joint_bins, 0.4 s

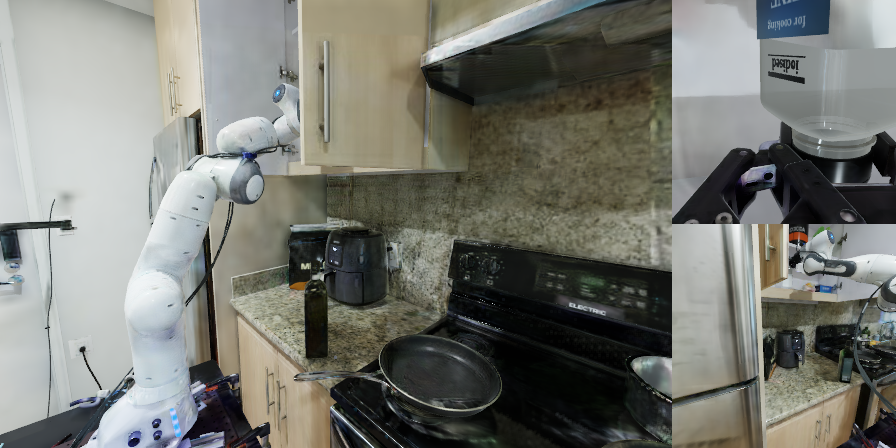R joints -3 22 36 -51 -34 153 18, 747 274 822, 95 29 -11, -29 96 1, 56. Camera -43 -740 544, 61 78 -14, 79 -62 0

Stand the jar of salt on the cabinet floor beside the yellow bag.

119 117 127 103 129 143 137 48
